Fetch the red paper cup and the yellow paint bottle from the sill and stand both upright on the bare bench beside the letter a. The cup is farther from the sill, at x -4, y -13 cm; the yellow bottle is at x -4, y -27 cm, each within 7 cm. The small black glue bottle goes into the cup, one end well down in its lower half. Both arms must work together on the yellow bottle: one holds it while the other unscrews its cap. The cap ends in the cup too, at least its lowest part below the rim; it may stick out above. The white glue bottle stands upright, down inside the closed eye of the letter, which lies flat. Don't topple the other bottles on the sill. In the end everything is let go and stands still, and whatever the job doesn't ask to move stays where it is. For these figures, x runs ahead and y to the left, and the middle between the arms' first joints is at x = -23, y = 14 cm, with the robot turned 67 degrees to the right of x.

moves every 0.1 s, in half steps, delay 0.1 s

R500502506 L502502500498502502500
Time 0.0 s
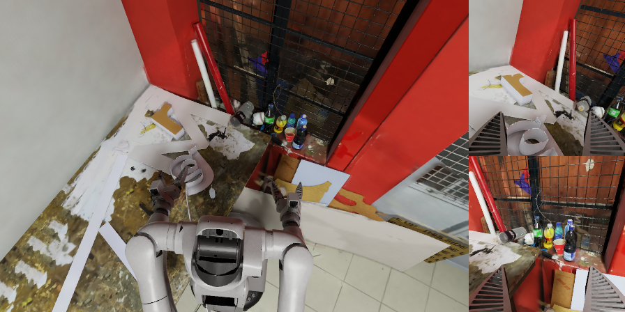C562 R558804382506540591600501493120e526757224 L428797397505534594595468506119e433759232

R503506512498500500495 L506504498
R504514528496500498490 L510508497494508504491e444500501
R507514542496498498493 L514514495493512509491e424504502
R510516555494498498493 L530516496491518511492
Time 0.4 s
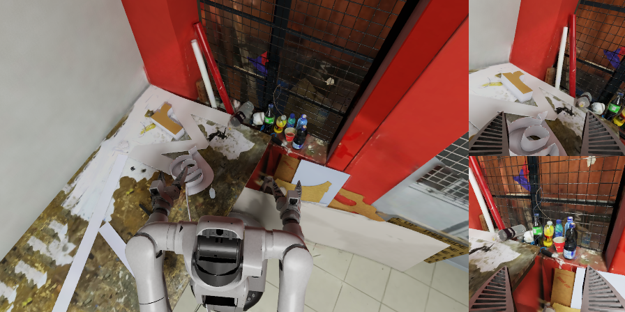C562 R559806385506542590600501493110e528763228 L429799396507537593596471504112e428759232

R509520563494498498495 L528518494489518509500
R509520567494498498493 L528516496489518509493e437516521
R511520567494500496495 L532516495491520509495e434516523
R512520569494500496492 L532518493491520513493
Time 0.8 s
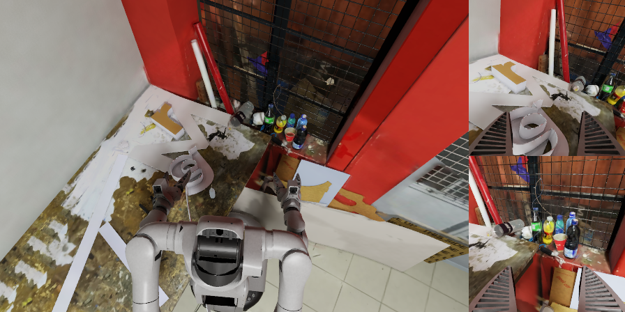C562 R560811397505547588600499494100e533781243 L433803395515545588597477495101e417762235

R512520569494498496495 L530518494489520511495
R513520567494498496493 L528516496489520511493
R511520567494498496495 L532514495491520511495
R513522567492500497492 L530514496491518511493
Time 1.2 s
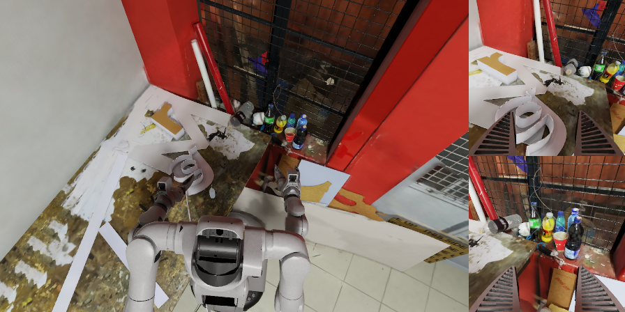C562 R562817411505553585600498496087e539794264 L439809393523555580597486482090e406769244

R515522567492500497495 L530516496489518509500
R516520569494500496492 L526516496489518511493e443532567
R515522567494498496495 L526514498491520511495e439524569
R517522567492498497493e531510584 L520520496491520513493
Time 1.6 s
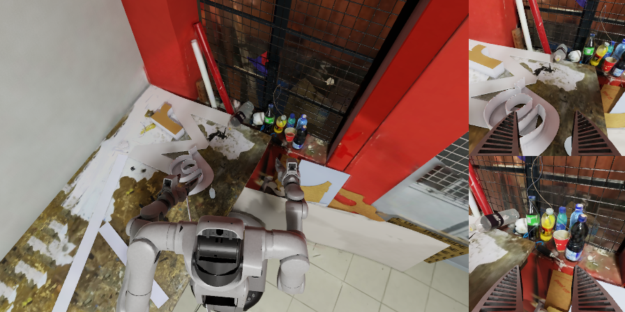C562 R564822422505557582600496497076e543799280 L444812391528562573595489472081e398774254

R513522567492498499495 L520520496489518513500
R511520567494500498492 L520520496489518513493
R509522565494500498495 L516524495487520515495e392458599
R511522565492498497493 L514526495487520517493e406456604
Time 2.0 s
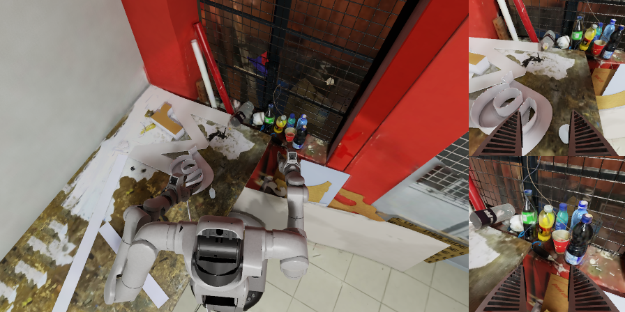C562 R566828435505562579600495498065e548800296 L450816389533569564592493461071e385774269

R515522565492498497495 L512522501491518517500
R515520565492500497492 L514518503491518513493
R513522565492500497495 L516516501491518513496e438434597
R515520567494500496493e522480570 L512518503491518515493e436412601
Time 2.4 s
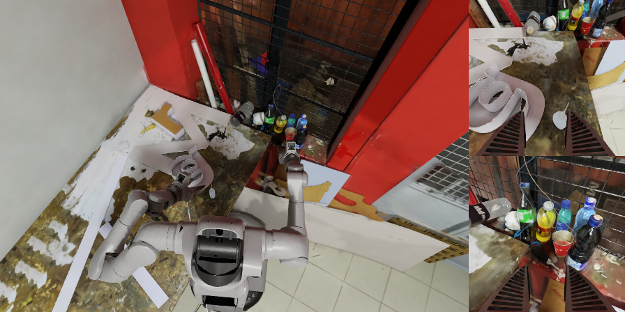C562 R568834447505567574600493499054e550798311 L455821387534577553586497450061e372767288

R517518567494498496495e524478568 L514520499489518513495
R517518567494498496492 L512518503491518513493
R518518569494500496495 L513514507493516513500e476402602
R515516563494500498493 L511508509493514513493e482392598
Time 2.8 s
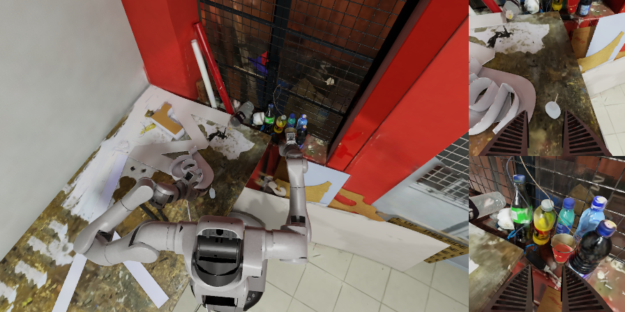C562 R570839460505571570600491501043e553794324 L459826385534584541579498438051e364753308

R512510553494500498495 L507508507495514510495
R512508545 L502498520499510508500
R508500527 L503496514500504504500e503474536
R506502522498498498500 L501492518502504504500e502480530
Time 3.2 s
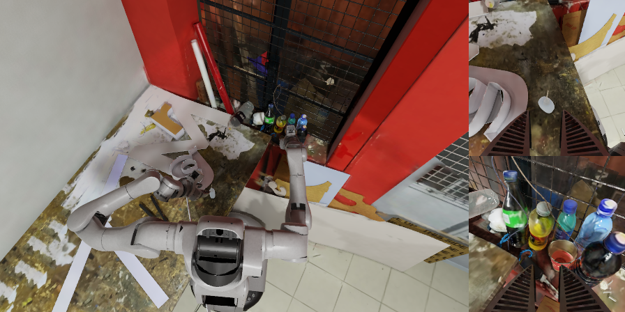C562 R572843469506573568600491501036e554789335 L462829384533588534573499432045e362741322

R506506522 L506502505498506504500
R510502523 L505498510498504504500
R507502517 L505496510500504502500
R505502516498500498500 L505496508e503488518
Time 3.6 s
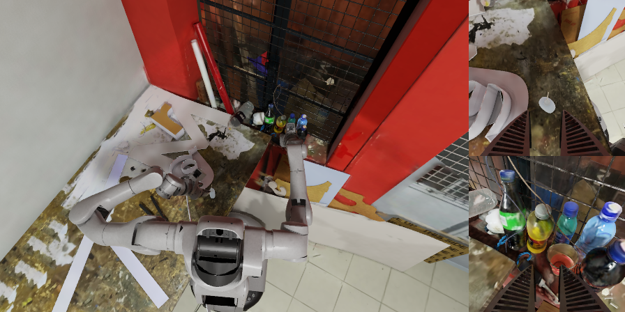C562 R573844473506574567600490502036e554786339 L463830385531590532571500429045e363740328

R503502514 L504502500498504502500e503486518
R503500514 L501498508
R501502512 L503494510500502502500
R501502512e511490513 L502502500
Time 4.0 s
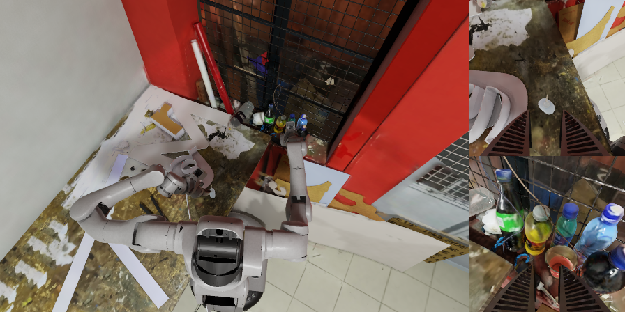C562 R574845475506575566599490502036e554785341 L463830385531590530570500428045e364739331

R501502508498500500500e511490509 L502498504e501488512
R508498505 Le501484508
R504498502 L499494508
L502498504
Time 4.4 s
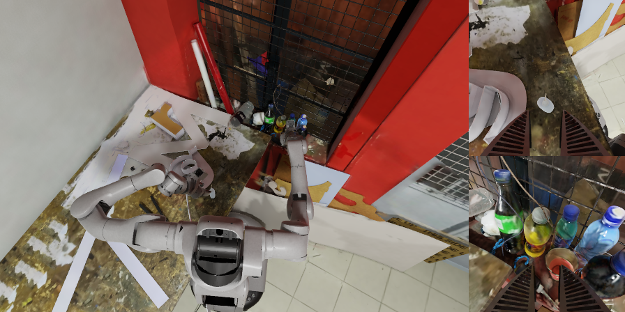C562 R574845476506575566599490502036e555783342 L463831384530591529569500428045e364738332

hold
hold
hold
hold
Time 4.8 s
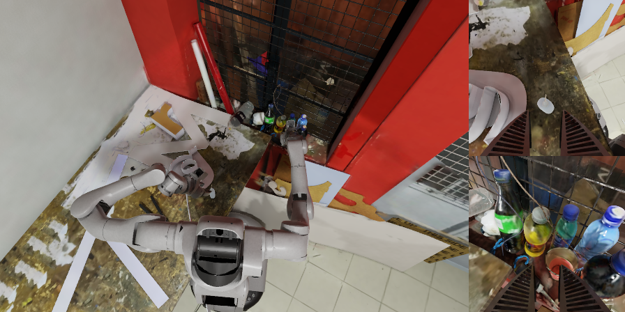C562 R574845476506575565599490502036e555783343 L464830385531591529569500428045e365739333

hold
R501506508500500500494 L500508504500502500495
R499512514500500500494 L502514506500502500495
R500522530502500500495 L508530503498500500493
R499530540 L512540505
R501534542 L513540509498500500493e511524517
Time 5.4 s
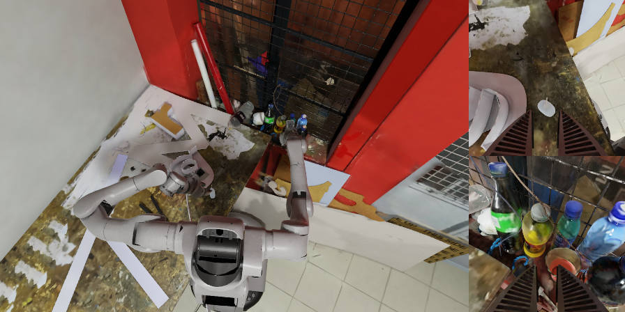C562 R574851480506576565599490502028e554781346 L465835387531590530569500428035e366742334

R501534540 L513540509498502500495e512518519
R500536530 L514530519
R500534524 L515532513
R497526518 L513528507
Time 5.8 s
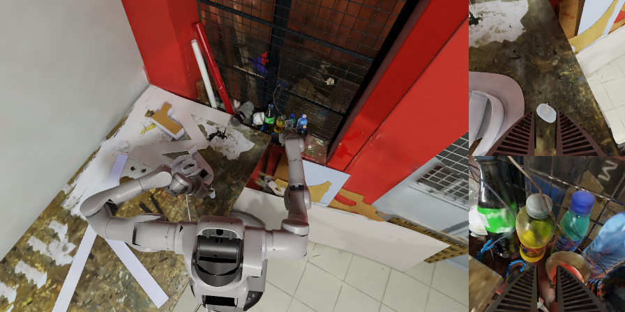C562 R575858485506576565599490502028e552777351 L467842389530591530569501427030e368747336

R497516514 L508524501
R497508508 L504516498e503492512
R498502506 L500510496e499484512
R498500506 L497496512
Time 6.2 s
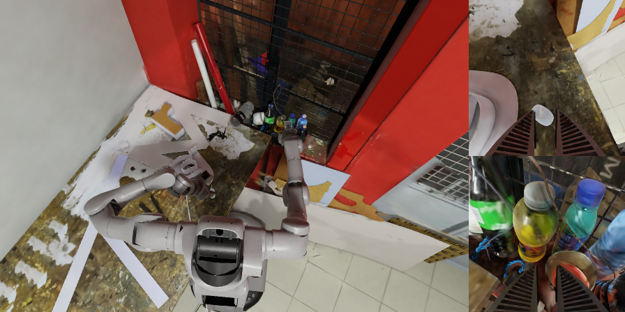C562 R574862487506576565599490502028e551774353 L469847388531591528568500427030e370749338

R498498504
R496498504
R498498504
R498498502500498498474 L502502500500500500471
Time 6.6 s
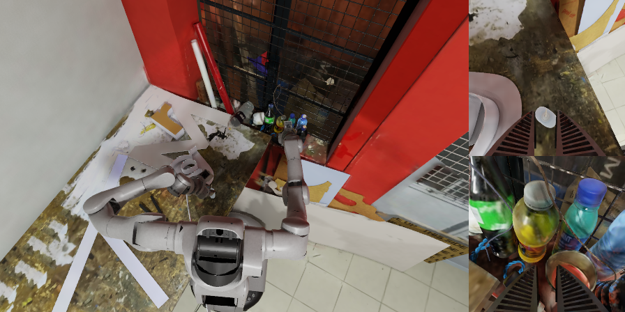C562 R574862487506575565599490502028e550774354 L469846390531591529568500427030e369748339

R498498502500498500474 L502502500500500500471
R498498502500500500492 L500500500500500500491e498492504
R502500500500500500492 L498500502500500500494e498490504
R502500500500500500493 L498498502500500500494
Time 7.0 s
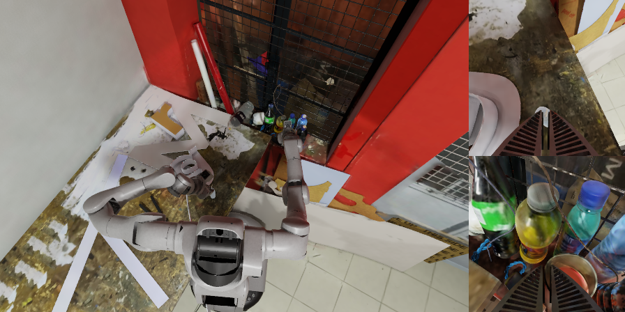C562 R574862488506575565599490503009e550774354 L469846389531591529568500427007e369748339

L500500500500500500494
R492488497 L500496498
R484478495 L500492500
R483482489 L502480498
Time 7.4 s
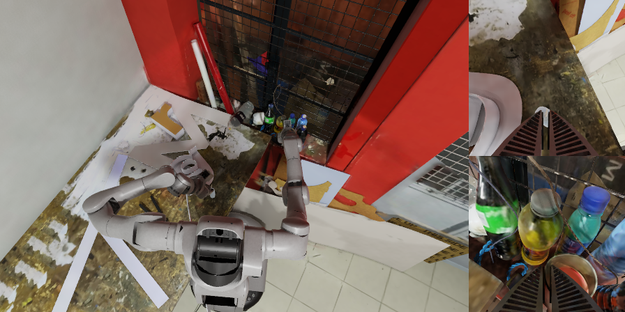C562 R573860488506575566599490503009e550775353 L469846390531591529568500427007e369747339

R485486487 L502470498
R474474476 L500458498
R463462469 L498450498
R453448460 L496444500
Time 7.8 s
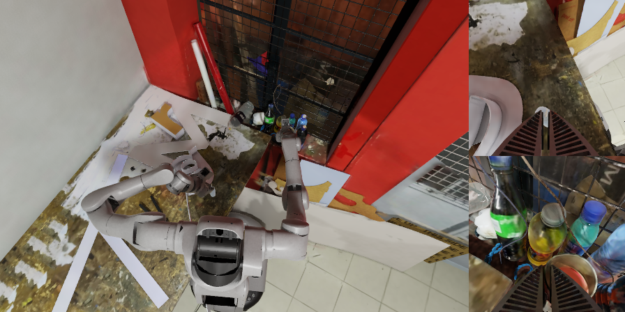C562 R568852484507575566599489502009e550779349 L469838389531591529569499427007e369743340

R448438452 L496440500e493452513
R446428450 L498440500e495448514
R444422448 L499434510
R463454469 L499458508
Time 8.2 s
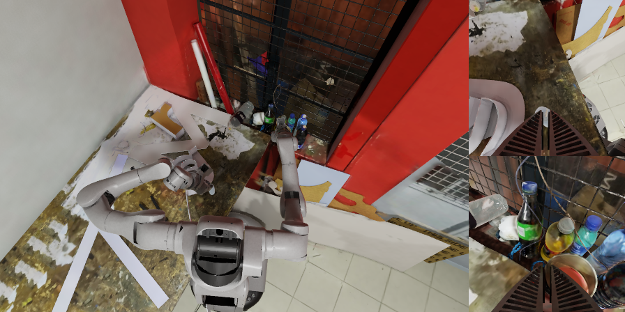C562 R561839476507575566599489502009e548783344 L469828389531591528568499427007e368737342

R481490487 L498486504
R494506495
R496504496
R496502496
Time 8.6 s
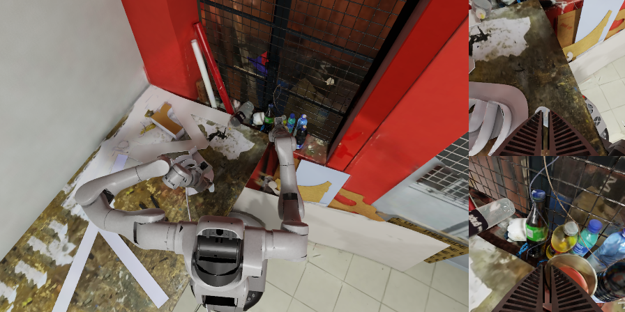C562 R558835474506575566599489502009e546784343 L469825390530591529568501427007e367734342

R496502496
hold
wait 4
R496500494 L496500504
R491500489502496500493 L493500509500504500494
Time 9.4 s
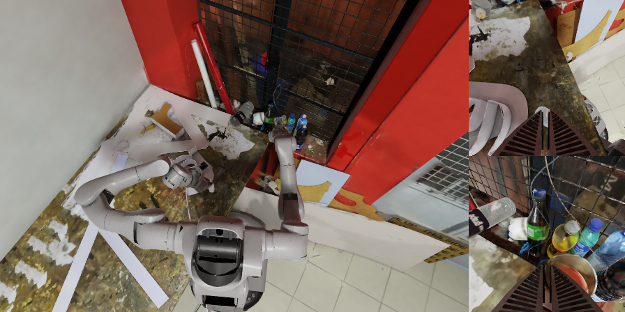C562 R557835473506575565599490503009e546785342 L469824389531591529568500427007e367733342

R480502474502492500493 L478500526502510502494
R471504462502490502493 L465504537502514502494
R460506449502488502493 L453508542500518502494
R457506441502488502493 L447510544498522504494
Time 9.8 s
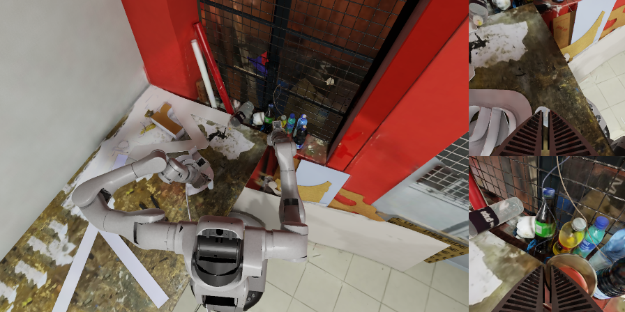C562 R551835467500574568599491509009e549789335 L465823396535590526560500420007e366731340

R463506439504488500493 L443512545498522504494e493474491
R471504440504488498493 L447508544498522502494e493468491
R457506439504486500493 L444498557502522502494
R457506439504486502493 L445498561502524502494
